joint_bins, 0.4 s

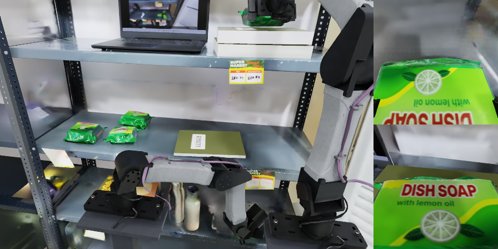R joints 21 90 120 -57 7 3, 399 -100 482, 88 20 -44, 22 -97 1, 84. L joints -57 198 116 36 -34 -33, 353 -142 -326, 78 -17 -61, -19 -98 2, 84. Camera -458 0 498, 90 14 -42, 16 -99 2

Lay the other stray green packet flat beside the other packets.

128 128 128 128 128 128 123 124 87 67 146 125 124 125
